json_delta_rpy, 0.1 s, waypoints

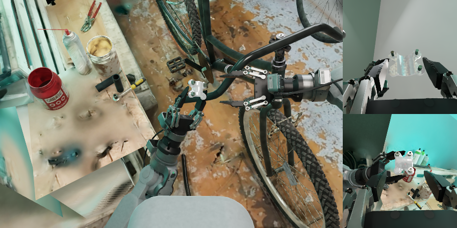R 461 -82 401, 4 100 -9, 94 -1 35, 66. L 461 -15 390, 58 -41 70, -22 75 62, 58. Camera 9 -3 1113, 47 6 -88, 3 -100 -5

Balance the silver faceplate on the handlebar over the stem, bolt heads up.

{"right": {"position": {"x": 0.7, "y": 27.4, "z": -2.8}, "rotation": {"roll": 0.0, "pitch": 0.2, "yaw": 0.2}, "grip": 0.67}, "left": {"position": {"x": -0.4, "y": -0.6, "z": 0.1}, "rotation": {"roll": 0.0, "pitch": -0.2, "yaw": 0.0}, "grip": 0.17}}
